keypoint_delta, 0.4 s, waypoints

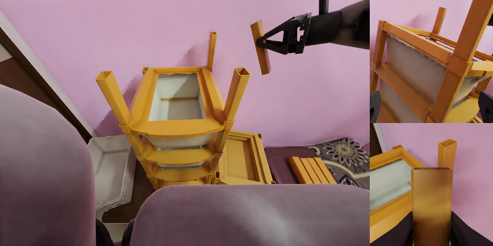R 209 103 405, -77 31 55, 58 1 81, 32. L -275 246 174, 66 -14 73, 68 -29 -67, 90. Base. Camera 721, -1 72 69, 100 1 0

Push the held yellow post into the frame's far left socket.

R368498539489471485466465473 L500500500503499497496501503 B500500500
